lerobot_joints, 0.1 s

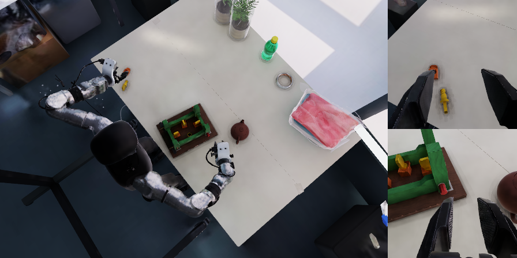R joints -61 -76 83 15 74 -9 43, 338 -154 100, 44 75 -50, 86 -51 0, 27. L joints 102 72 73 -33 -112 2 15, 191 379 159, 75 34 -57, 46 -89 6, 54. Camera 107 -282 1257, 15 21 -97, 79 -61 -1
{"right_j1.pos": -60.9, "right_j2.pos": -75.9, "right_j3.pos": 83.3, "right_j4.pos": 14.9, "right_j5.pos": 74.3, "right_j6.pos": -8.8, "right_j7.pos": 43.0, "right_grip.pos": 33, "left_j1.pos": 102.5, "left_j2.pos": 71.6, "left_j3.pos": 72.9, "left_j4.pos": -33.2, "left_j5.pos": -111.7, "left_j6.pos": 2.1, "left_j7.pos": 14.7, "left_grip.pos": 65}

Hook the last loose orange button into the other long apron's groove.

{"right_j1.pos": -60.9, "right_j2.pos": -75.9, "right_j3.pos": 83.3, "right_j4.pos": 14.9, "right_j5.pos": 74.3, "right_j6.pos": -8.8, "right_j7.pos": 43.0, "right_grip.pos": 33, "left_j1.pos": 79.3, "left_j2.pos": 78.3, "left_j3.pos": 51.6, "left_j4.pos": -19.1, "left_j5.pos": -108.7, "left_j6.pos": 14.9, "left_j7.pos": 21.1, "left_grip.pos": 65}
